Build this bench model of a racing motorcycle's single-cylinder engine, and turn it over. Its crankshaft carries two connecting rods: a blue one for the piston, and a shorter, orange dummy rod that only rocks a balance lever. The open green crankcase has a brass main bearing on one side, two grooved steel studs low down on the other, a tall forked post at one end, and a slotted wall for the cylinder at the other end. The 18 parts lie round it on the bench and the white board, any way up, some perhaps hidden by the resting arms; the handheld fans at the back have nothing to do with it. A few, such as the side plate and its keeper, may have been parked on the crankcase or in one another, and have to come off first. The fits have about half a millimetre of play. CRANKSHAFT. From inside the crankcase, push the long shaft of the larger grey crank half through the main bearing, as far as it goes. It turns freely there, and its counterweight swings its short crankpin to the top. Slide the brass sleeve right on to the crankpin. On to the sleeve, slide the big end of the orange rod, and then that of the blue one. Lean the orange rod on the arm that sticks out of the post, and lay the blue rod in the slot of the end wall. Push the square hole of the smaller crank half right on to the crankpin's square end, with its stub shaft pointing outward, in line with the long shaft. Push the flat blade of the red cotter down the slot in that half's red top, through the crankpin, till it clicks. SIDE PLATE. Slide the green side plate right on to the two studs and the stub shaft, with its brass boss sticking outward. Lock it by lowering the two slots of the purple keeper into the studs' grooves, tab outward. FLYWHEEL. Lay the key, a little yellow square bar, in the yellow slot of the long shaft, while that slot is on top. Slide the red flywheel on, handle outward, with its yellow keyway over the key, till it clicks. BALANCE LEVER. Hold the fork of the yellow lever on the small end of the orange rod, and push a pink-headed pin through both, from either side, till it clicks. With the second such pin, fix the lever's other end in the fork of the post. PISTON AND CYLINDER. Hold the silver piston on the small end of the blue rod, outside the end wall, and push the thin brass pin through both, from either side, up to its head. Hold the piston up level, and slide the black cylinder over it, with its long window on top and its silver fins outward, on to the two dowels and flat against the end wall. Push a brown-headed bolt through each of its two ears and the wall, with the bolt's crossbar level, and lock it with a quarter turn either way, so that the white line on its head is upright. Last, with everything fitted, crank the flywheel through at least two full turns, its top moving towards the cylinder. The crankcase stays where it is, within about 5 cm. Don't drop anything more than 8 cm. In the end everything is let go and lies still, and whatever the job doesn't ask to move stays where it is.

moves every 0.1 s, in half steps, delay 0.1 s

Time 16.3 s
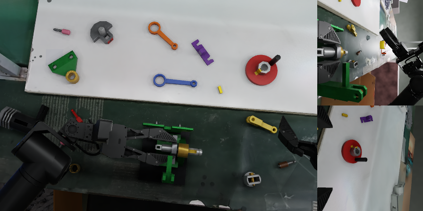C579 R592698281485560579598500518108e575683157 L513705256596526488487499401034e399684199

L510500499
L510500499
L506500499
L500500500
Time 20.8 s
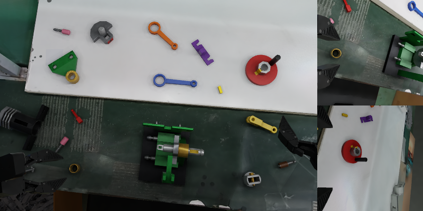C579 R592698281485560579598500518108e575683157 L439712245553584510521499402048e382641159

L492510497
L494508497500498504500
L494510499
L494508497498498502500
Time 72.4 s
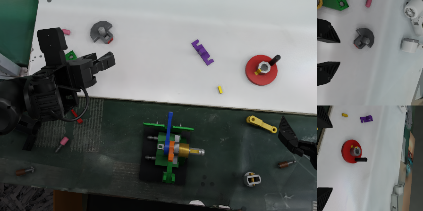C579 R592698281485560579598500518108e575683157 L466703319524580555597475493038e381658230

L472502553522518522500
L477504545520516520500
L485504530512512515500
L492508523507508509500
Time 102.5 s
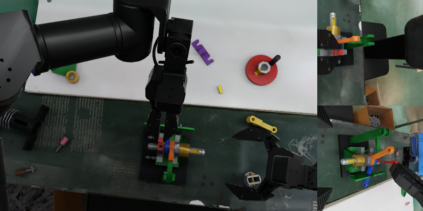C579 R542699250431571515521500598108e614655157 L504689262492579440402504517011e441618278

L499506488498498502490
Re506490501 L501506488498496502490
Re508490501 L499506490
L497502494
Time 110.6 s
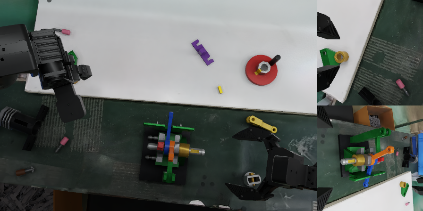C579 R542699250431571515521500598108e615654157 L446703304493598519404499472053e385612252

L485516510
L489512505504498500500e491516493
L490510505e491516493
L492508503502498500500
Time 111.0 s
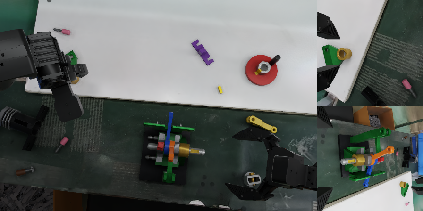C579 R542699250431571515521500598108e615654157 L443706306492597522404499471053e384614251

L492508505
L492508505504498500500
L492508505
L496506500
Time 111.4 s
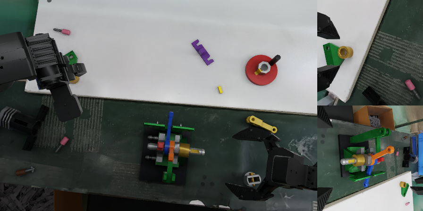C579 R542699250431571515521500598108e615654157 L442707307492597524405500470053e383615250

hold
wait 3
L498524504
L497544508
L497548506
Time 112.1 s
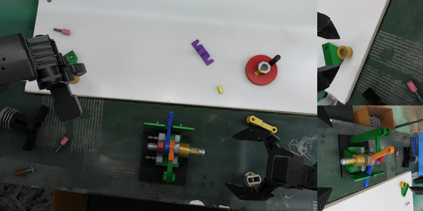C579 R542699250431571515521500598108e615654157 L441711308493597525405500470053e383616250

L498528504
L498522504
L499522508
L499524506
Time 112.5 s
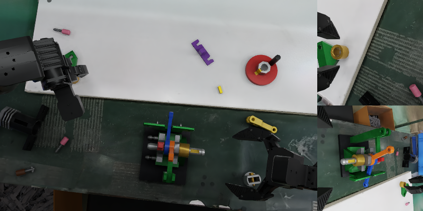C579 R542699250431571515521500598108e615654157 L441717309492597525405500470053e385618252

L498518504
L498514504
L500512504
L500510504
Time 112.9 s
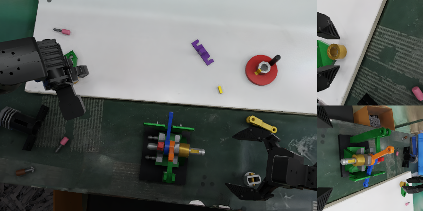C579 R542699250431571515521500598108e615654157 L441720310492597524405500470053e386619253

L500510502e500512500
L498512504e500512500
L498510502
L500504502502500500460
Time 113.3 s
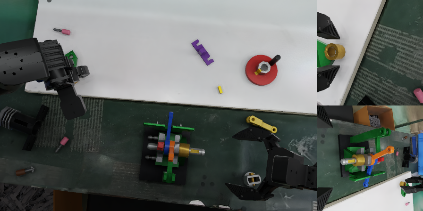C579 R542699250431571515521500598108e615654157 L440723310492597524405500469053e386621254

L502500500502500500460
L504498498500500500460
L502500500500500500466
L502500500500500500465
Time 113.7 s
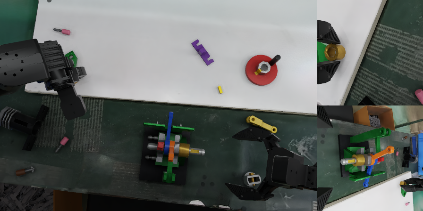C579 R542699250431571515521500598108e615654157 L440723310492596525405500469035e386621254

L502500500500500500465
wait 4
L500478498
L500458498
L506440499495496490490
L513438495490492483490
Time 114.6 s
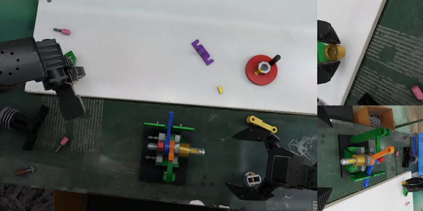C579 R542699250431571515521500598108e615654157 L441718309493597523405500469035e385620252

L515440492487488475490
L519444486485484471490
L520450482485482469490
L524458477485484469490e477512470
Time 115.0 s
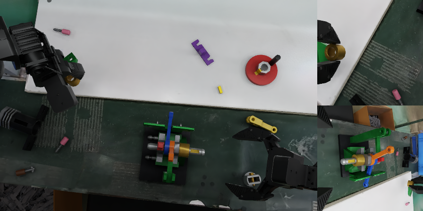C579 R542699250431571515521500598108e615654157 L445708304509599511409513460035e381618248

L527468471485486469490e479518470
L530474465483484470490
L536480460483484470490
L539484455483486470490
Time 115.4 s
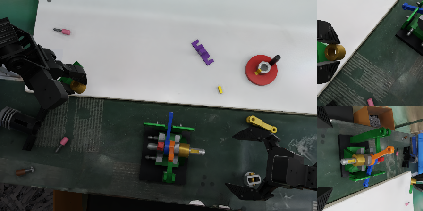C579 R542699250431571515521500598108e615654157 L452702297530595501419526447035e377621242

L541490451483486470490
L543494449481484470490
L545498447481484470490
L543500447481484472490
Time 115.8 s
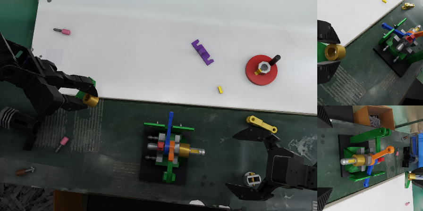C579 R542699250431571515521500598108e615654157 L461699287550586493432534435035e374623236

L542502445481486470490
L542502445481486470490
L540506445481484470490
L541506447481484470490
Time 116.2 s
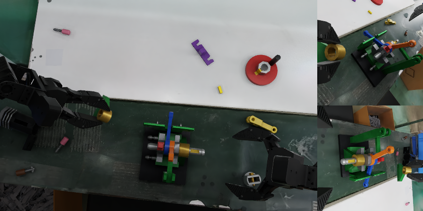C579 R542699250431571515521500598108e615654157 L470700277568572489448538423035e372626231

L537512450479486470490
L535514454481486470490
L530522461481484470490
L528526463479486470490
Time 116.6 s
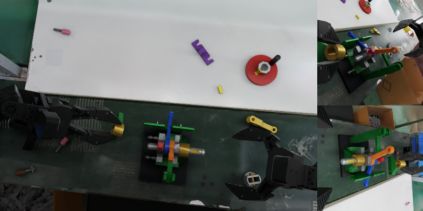C579 R542699250431571515521500598108e615654157 L478701268584554489465537414035e371630229

L521534468479486470490
L515536474481486474490e516544518
L506530481486490483490e511538507
L515516488493494489490
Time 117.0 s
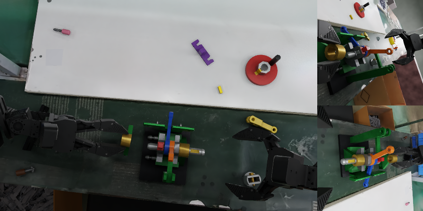C579 R542699250431571515521500598108e615654157 L482707262593536491480530407035e374636233

L519506494495496490490
L519504494495498492490
L516506496497496494490
L514504497
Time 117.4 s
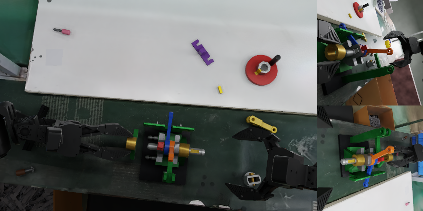C579 R542699250431571515521500598108e615654157 L485709261595530493484527405035e376640235

L510502495498498496490
L510500497497498494490
L510502497
L510502497498498496490
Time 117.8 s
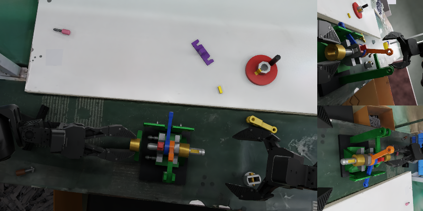C579 R542699250431571515521500598108e615654157 L488710260596527494486526404035e377642236

L506500499
hold
L500496502
L500496502
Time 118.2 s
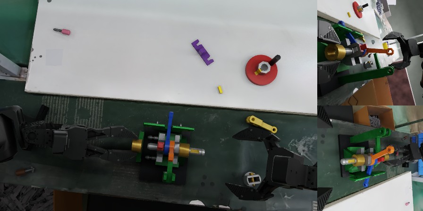C579 R542699250431571515521500598108e615654157 L489711259596526494487525404035e378643237

L500496502
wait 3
L502500502500500498490
L502500502498500496490
L506502499
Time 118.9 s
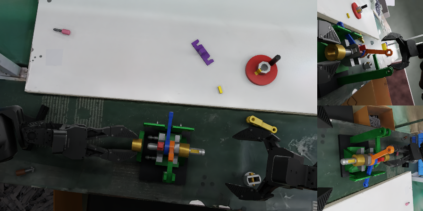C579 R542699250431571515521500598108e615654157 L489711260597525494488525404035e378643237

L510502499
L514502498
L512498497
L510498497
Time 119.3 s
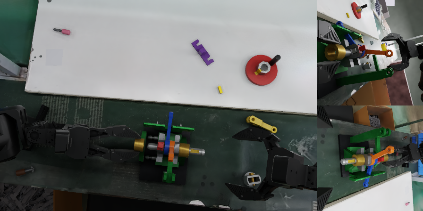C579 R542699250431571515521500598108e615654157 L490711259597525494488525404035e379644238

L510498499
L512500499
L514498498
L514498498
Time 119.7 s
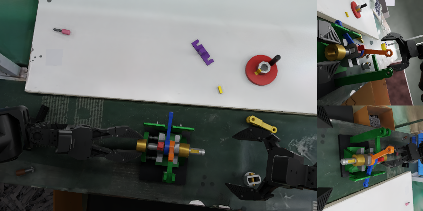C579 R542699250431571515521500598108e615654157 L492711259597525494488525404035e379644239

L512498499
L512498499
L512498499
L514498498
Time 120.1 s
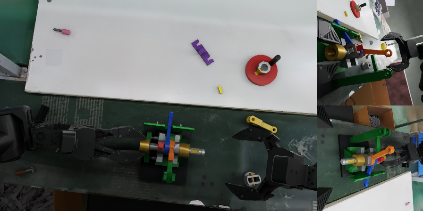C579 R542699250431571515521500598108e615654157 L494711259597525494488524404035e380644240

L512498499
L512498499
L514498498
L516498498
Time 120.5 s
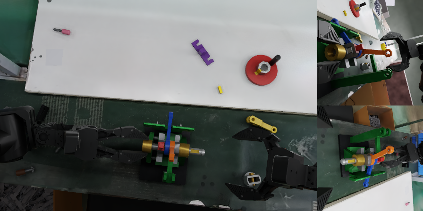C579 R542699250431571515521500598108e615654157 L496711259597525494488524404035e380645240

L512498499
L512498499
L514498498
L514498498
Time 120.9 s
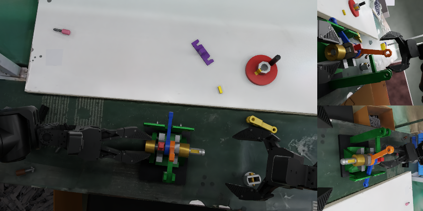C579 R542699250431571515521500598108e615654157 L498711258597525494488524404035e381645241

L510498499
L506498499
L504498500
L500500500
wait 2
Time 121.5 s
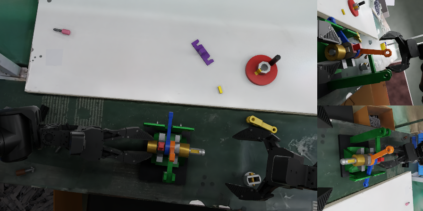C579 R542699250431571515521500598108e615654157 L499711258597525494488525404035e381645241

hold
hold
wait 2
L500500500500500500516
L500500500500500500516
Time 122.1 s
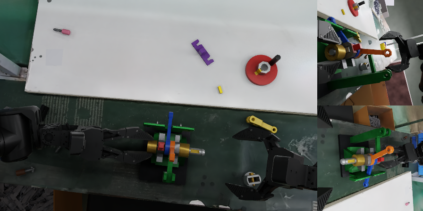C579 R542699250431571515521500598108e615654157 L499711258597524494488525404035e381645241

L500500500500500500514
L498502500500500502506
hold
hold
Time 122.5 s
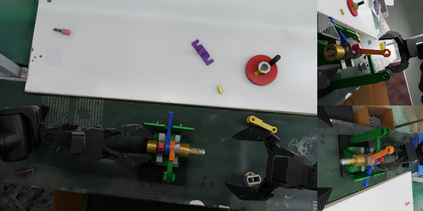C579 R542699250431571515521500598108e615654157 L499711258597524494488525404049e381645241

hold
hold
L490500499
L482496500
L472492501
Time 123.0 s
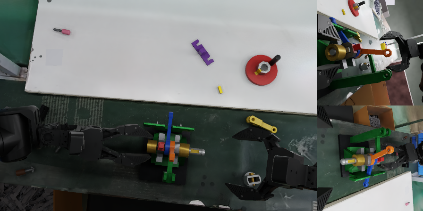C579 R542699250431571515521500598108e615654157 L498711258597525494488525404049e381645241

L466490504
L458488507
L452484507500498500500
L476464523495488507484
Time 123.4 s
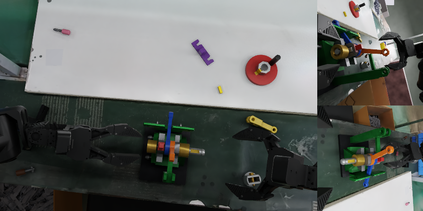C579 R542699250431571515521500598108e615654157 L490708259597525494487525404049e377642237

L502444538491480511484
L534426553489476513487
L548430569488472515495
L550446567491478513500
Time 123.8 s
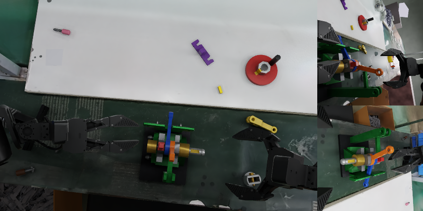C579 R542699250431571515521500598108e615654157 L491700268594535507501515401034e372635230

L545466560493484511500
L543480560493484511500
L528484539499490506500e510508519
L528488539499492506500e513512523
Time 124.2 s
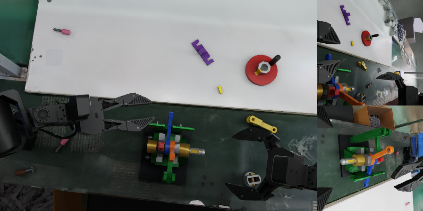C579 R542699250431571515521500598108e615654157 L499694280589543516513510401033e374632234

L534498551493486509500
L543492562493486509500
L527494543497492506500
L525496546499490506500
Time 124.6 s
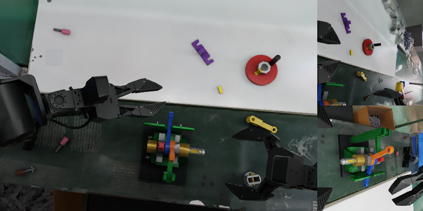C579 R542699250431571515521500598108e615654157 L506694290585549521521506402033e378634242

L532502557495484509500
L541498564495484509500
L527498545497490506500
L525504546497490508500
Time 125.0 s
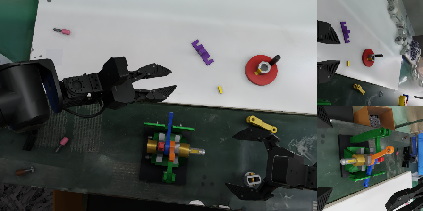C579 R542699250431571515521500598108e615654157 L512694300580554527530504405033e385634251

L530510557493484511500e545514541
L539508564493482511500e556518548
L525504544494488505500
L522516540495486507500
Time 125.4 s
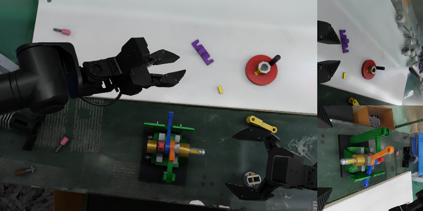C579 R542699250431571515521500598108e615654157 L518696310573561532539502408033e393636259

L525534546491482513500
L533534543491482513500
L515516531497488506500
L513516523498494504500
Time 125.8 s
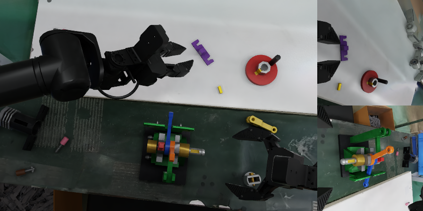C579 R542699250431571515521500598108e615654157 L523701317565567536549500413033e403637265

L512524521496494504500
L516526516496494504500
L509524513498494502500
L509518509498496502500e517518504
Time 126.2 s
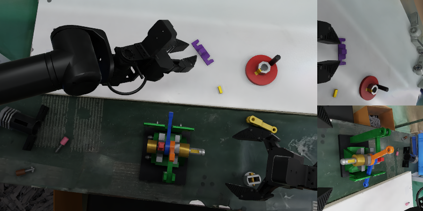C579 R542699250431571515521500598108e615654157 L525705321561570537552500415033e407639267

L507514509
L509508509498498502500
L507510507
L507508507500496500500
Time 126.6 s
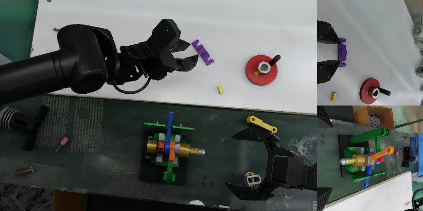C579 R542699250431571515521500598108e615654157 L526708322560571537553499415033e410641268

L505508508
L507508505498498502500
L504504504
L500500504
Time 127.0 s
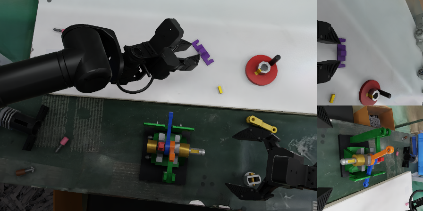C579 R542699250431571515521500598108e615654157 L527710323559572538555499416033e412642269

hold
hold
L515518510
L528532515
L531538511498500502500
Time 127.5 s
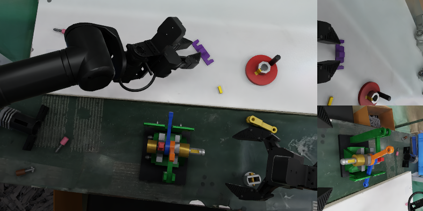C579 R542699250431571515521500598108e615654157 L529711325558572538555500417033e414642269

L517524508
L515518508
L513520509
L515520506
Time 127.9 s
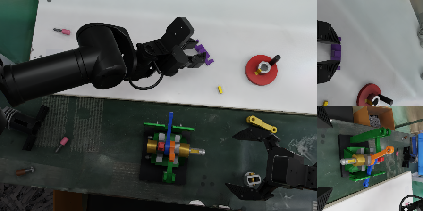C579 R542699250431571515521500598108e615654157 L533716327557573538555500417033e420644271

L511516507
L511512505
L508510503
L508508503
